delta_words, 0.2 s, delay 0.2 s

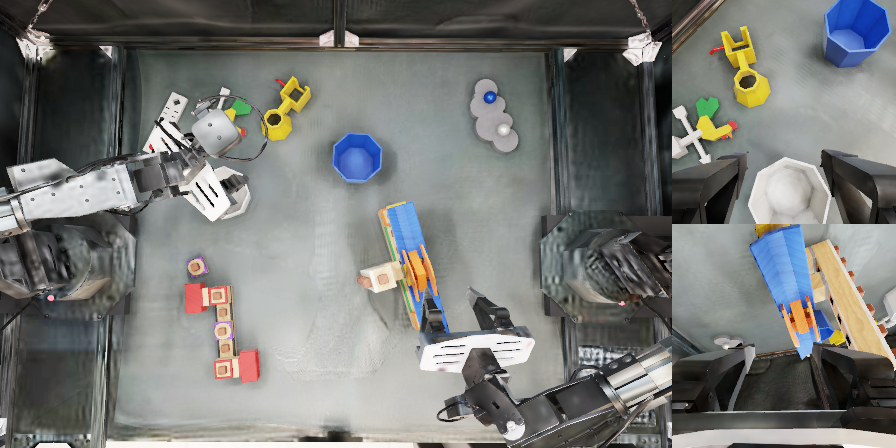R 170 673 -40, -15 78 61, -98 -17 -2, 57. L -164 713 165, 40 85 33, 61 2 -79, 56. Camera 864, 1 100 10, 100 -1 0

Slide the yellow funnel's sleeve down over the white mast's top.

R right 18 up 26 away 10 tipnear 18 cw 20 tipleft 14 open 1 L right 29 down 51 away 74 tipnear 1 ccw 13 open 1
